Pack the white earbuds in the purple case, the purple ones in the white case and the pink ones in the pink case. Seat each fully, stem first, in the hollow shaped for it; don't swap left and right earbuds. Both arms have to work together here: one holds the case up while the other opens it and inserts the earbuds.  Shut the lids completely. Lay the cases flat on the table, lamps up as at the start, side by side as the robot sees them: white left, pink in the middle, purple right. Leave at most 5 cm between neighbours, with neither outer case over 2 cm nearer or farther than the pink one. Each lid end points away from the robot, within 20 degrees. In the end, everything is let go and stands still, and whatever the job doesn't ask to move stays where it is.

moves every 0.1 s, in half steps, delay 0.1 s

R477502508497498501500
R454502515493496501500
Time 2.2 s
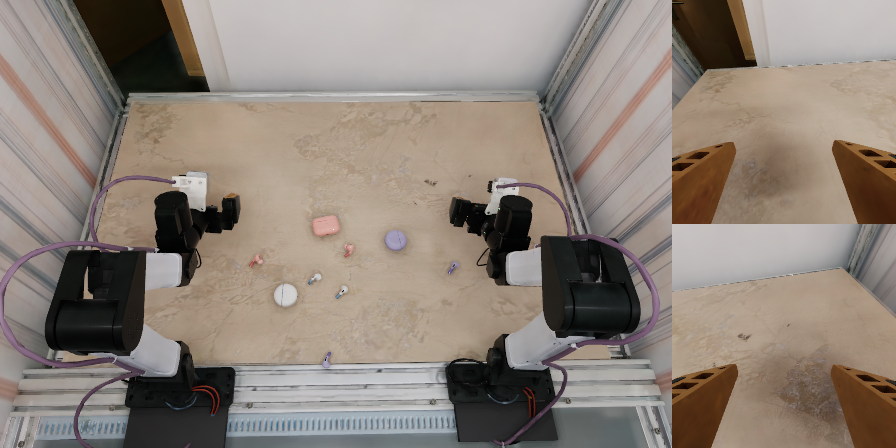C561 R585723388500547588599511494093 L433717389508544589600498492093

R430504520490494502494
R423500528488496503494
R427500528488500503500
R429502520486504503500
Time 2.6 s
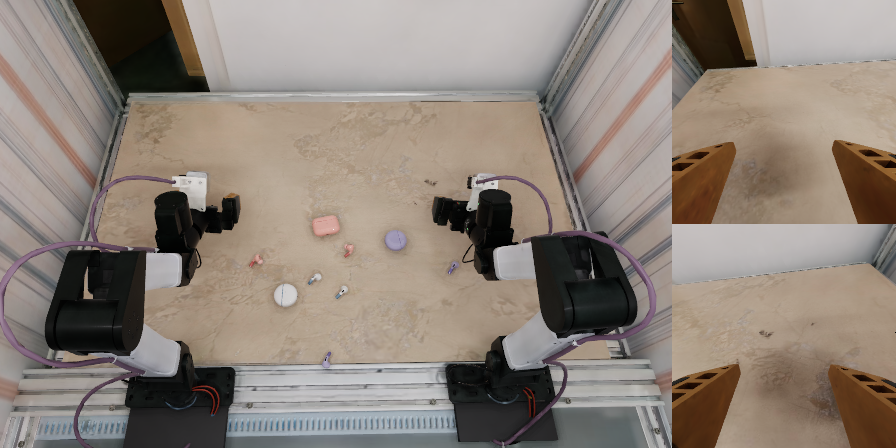C561 R571723391492551586599512502088 L433717389508544589600498492093

R429506513487504501500
R426506510486504498500
R455504509489508500500
R455500505490508498492
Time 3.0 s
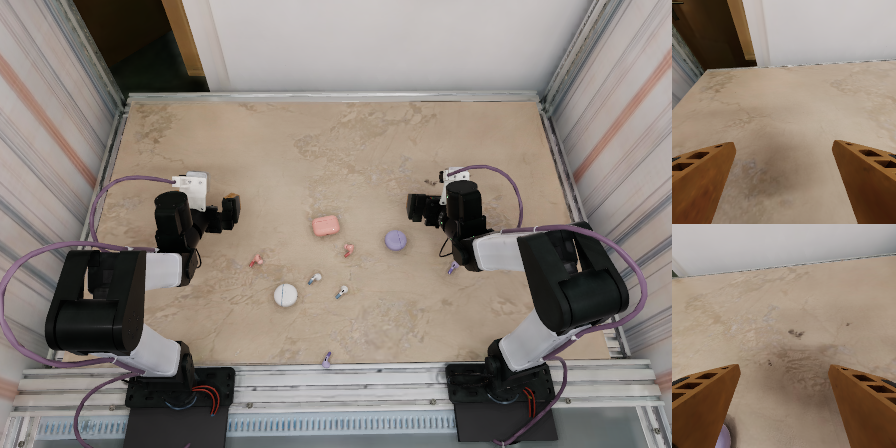C561 R558723392488555582599512506088 L433717389508544589600498492093

R450500500491508496492
R430498501491504496500
R449498502493504497500
R455496498493506495500
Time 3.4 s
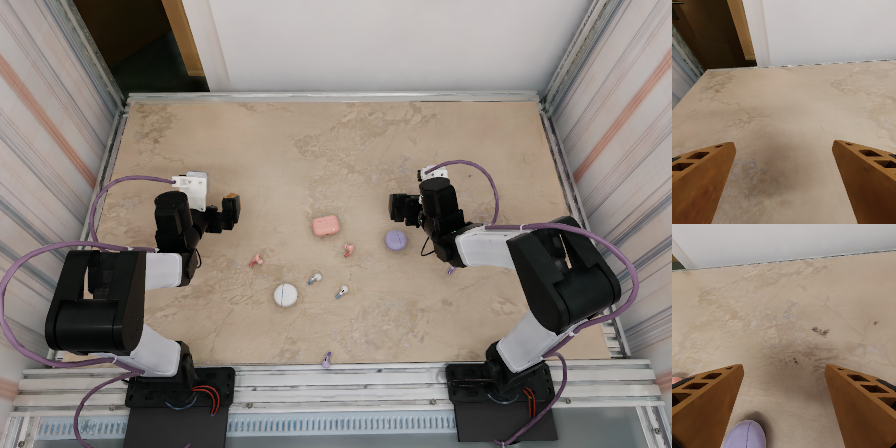C561 R547723391486559580599512508081 L433717389508544589600498492093

R449496491493506495500
R431494488494504493500
R449494491495504496500
R456494490496508494495
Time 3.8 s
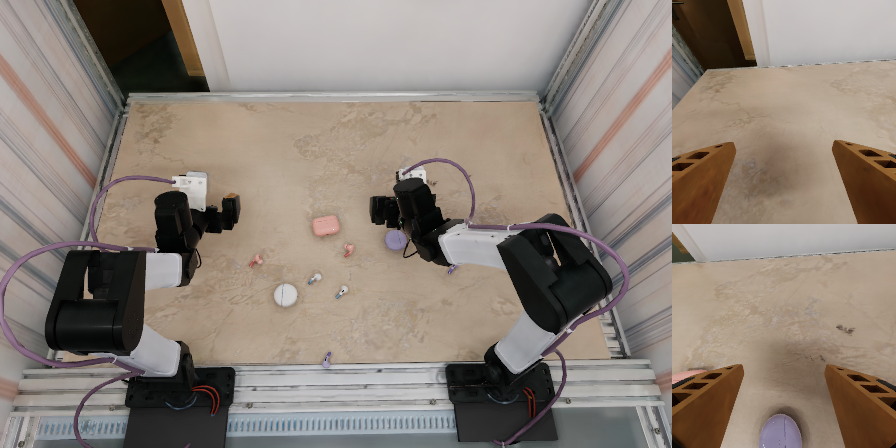C561 R536722388484561578599511512081 L433717389508544589600498492093

R454494485497508492495
R437490480498506490500
R451492483499504493500
R460490483499506493500
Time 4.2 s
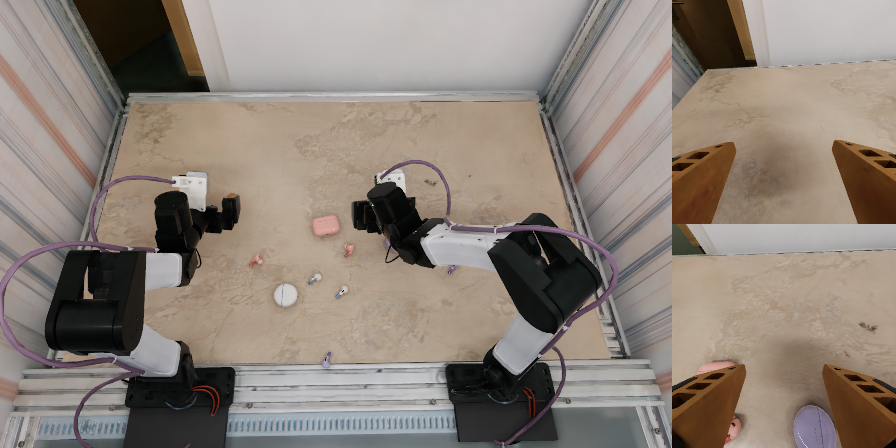C561 R523720384482562576598509516076 L433717389508544589600498492093

R458490476499506491500
R445486472499506491500
R455488479501504492500
R463488475501506492500
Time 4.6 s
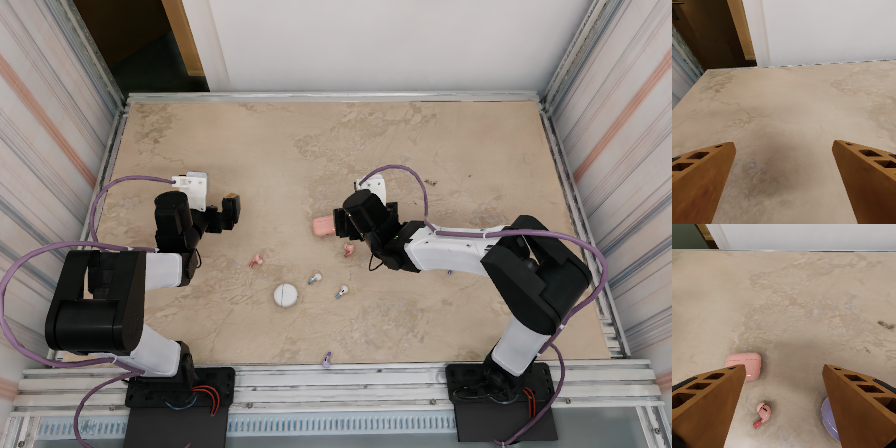C561 R515719380482563576598507518076 L433717389508544589600498492093

R463490469502506490500
R456486466502506490500
R460486472503504493500
R473494482504506491500
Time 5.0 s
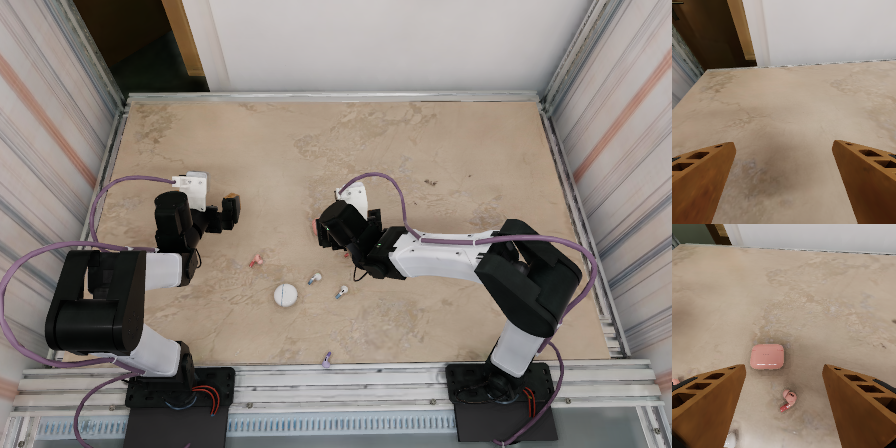C561 R505716373480563575597505522076 L433717389508544589600498492093

R483500488504508491500
R483502488504508491500
R481500488505506493500
R485496494505506493500
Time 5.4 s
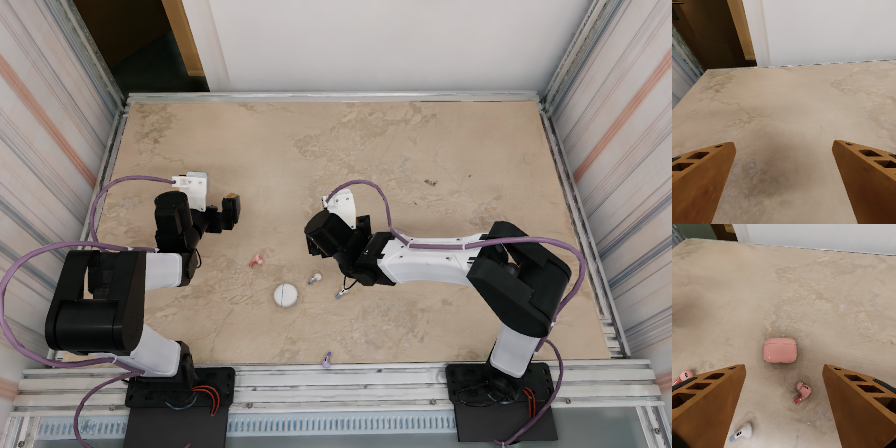C561 R502717370481563575597503522076 L433717389508544589600498492093

R494500504504508495500
R499506513504508495500
R503510514504508495500
R500510515503508497500
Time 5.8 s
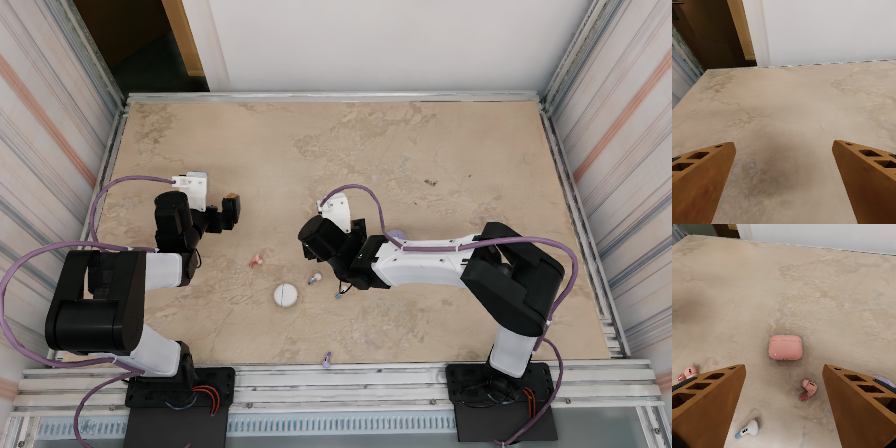C561 R501719369482564575597501523076 L433717389508544589600498492093

R498508519505508498500
R497500518506508501500
R495494517508506501500
R495488517509506504500
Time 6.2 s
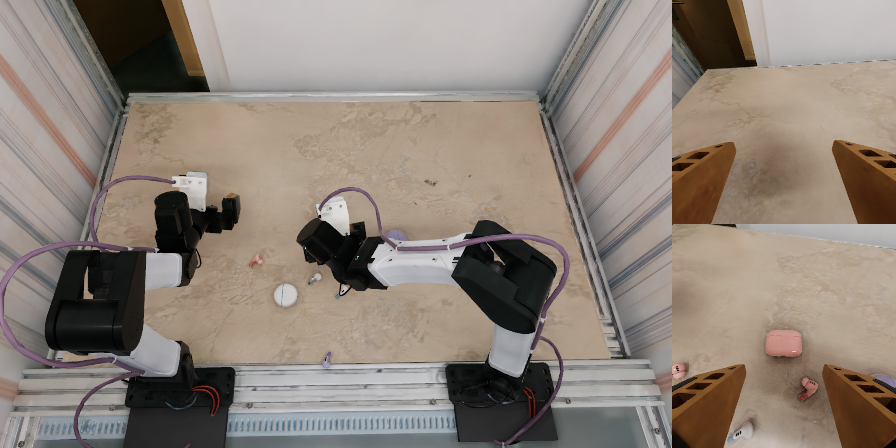C561 R501722369483565574597499523076 L433717389508544589600498492093

R495486517509506504500
R496488515508506501500
R498490514506506501500
R498490514506506501500
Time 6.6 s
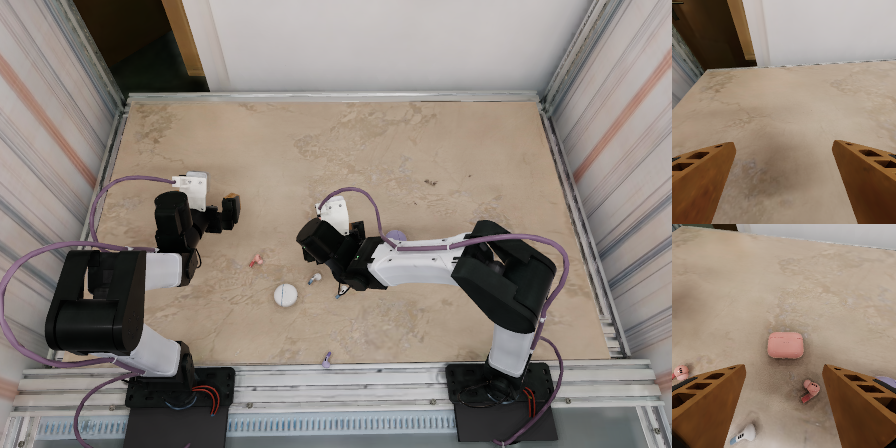C561 R500721369483564575597500523076 L433717389508544589600498492093

R498490514506506501500
R498490514506506501500
R498490514506506501500
R498490514506506501500
R499490513506506501500
R500490511506506501500
R499492506
R499496506
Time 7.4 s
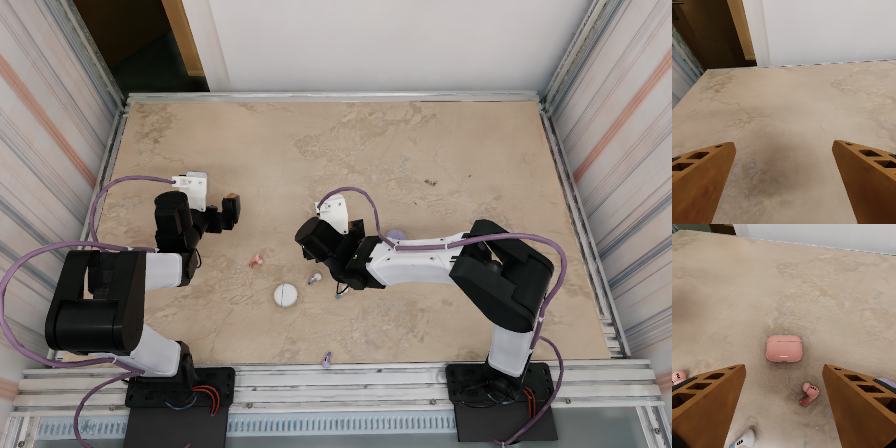C561 R500721370484563576598499521076 L433717389508544589600498492093

R498496504
R497496503
R497496503
R497496503
R497498501
hold
R497498501
R497498501
R497498501
R497498501
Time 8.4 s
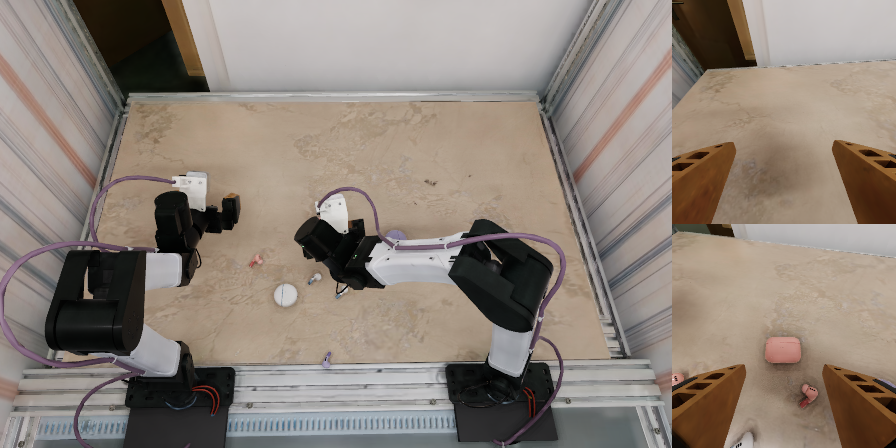C561 R501721371485562577598499520076 L433717389508544589600498492093

R499498502
R499496502
R497508507
R494520513499498502500
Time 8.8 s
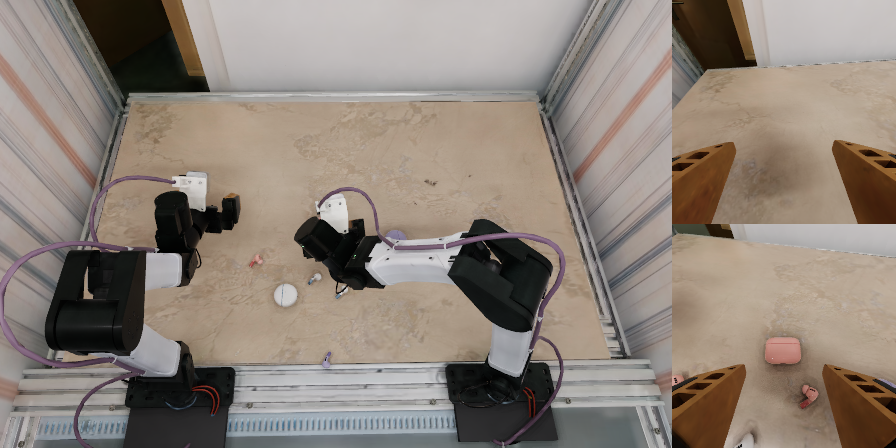C561 R500721371485562577598499519076 L433717389508544589600498492093

R492530518
R493534521
R491534520
R488532519500492500500
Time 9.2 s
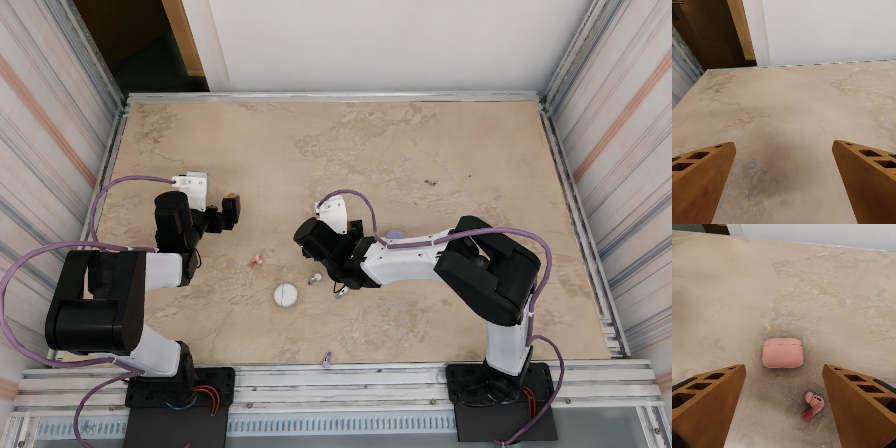C561 R500726373487562578598500518076 L433717389508544589600498492093

R487526516499492502500
R488522512499492502500
R489520511497492501500
R488520508497490501500
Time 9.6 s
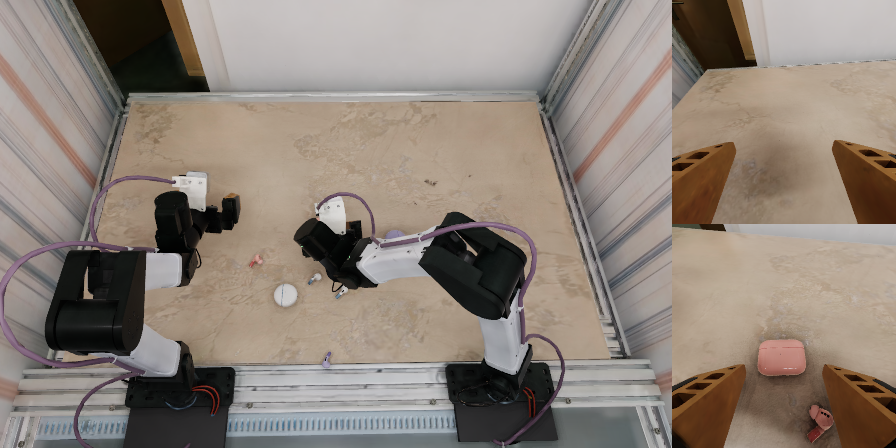C561 R499730376487561578599500517076 L433717389508544589600498492093

R490522509496490500500
R490520509496490500500
R491516505496490498500
R489512504496490498500
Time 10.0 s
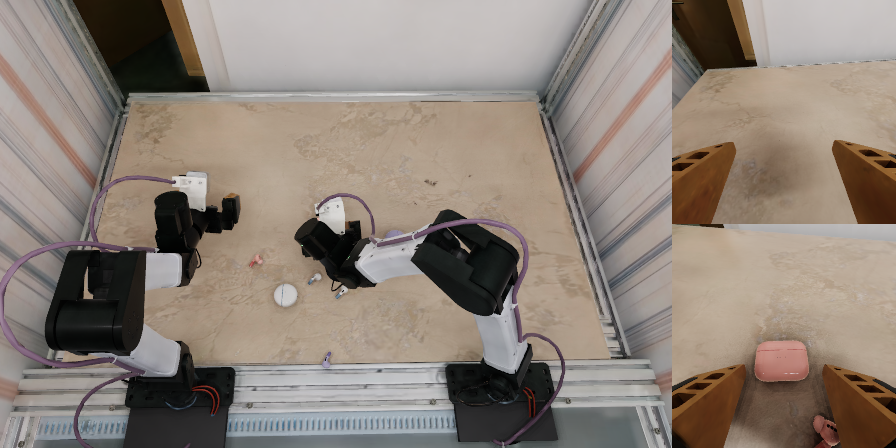C561 R499733377486561578598500517076 L433717389508544589600498492093

R489510504496490498500
R489510506496492500500
R491512507496492500500
R493514506496492500500
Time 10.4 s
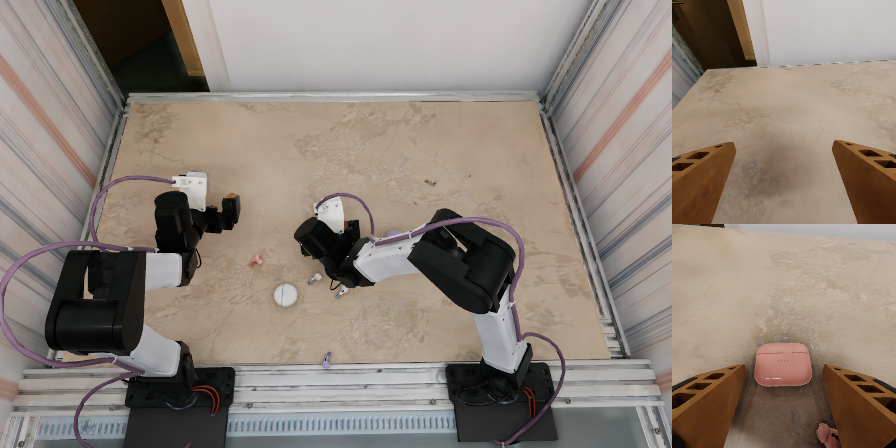C561 R499733378486560578598500518076 L433717389508544589600498492093

R493514506496492498500
R492512503496492498500
R493508501496490498500
R494506499496490498500
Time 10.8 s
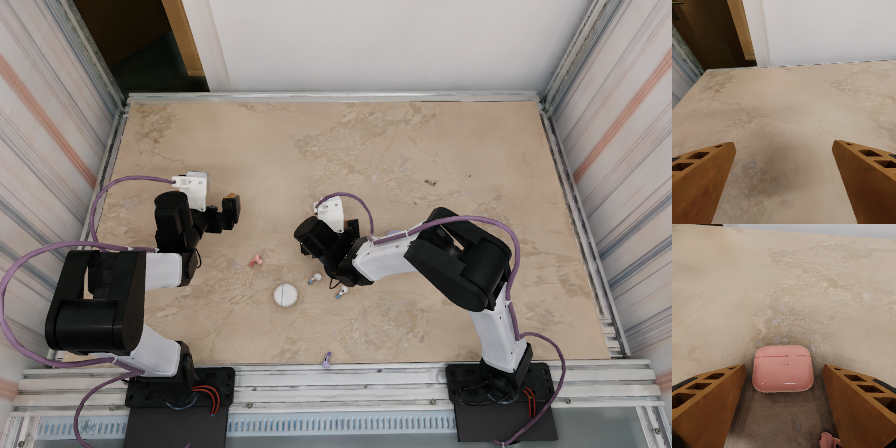C561 R498734379486560578598500517076 L433717389508544589600498492093

R494506498496490498500
R494506498496492498500
R495506496494492498500
R495508496494492498500
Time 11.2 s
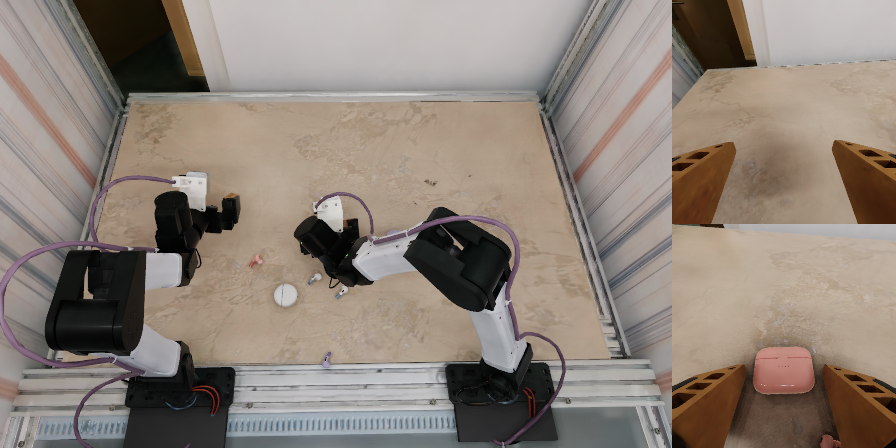C561 R498734380486560579598500518076 L433717389508544589600498492093

R495508496494492498500
R497508497494492498500
R497508497494492498500
R495508496494492498500
R495508496494492498500
R495508496494492498500
R497508497494492498500
R497508497494492498500
R497508497494492498500
R499508497496494498500
R499506497496494498500
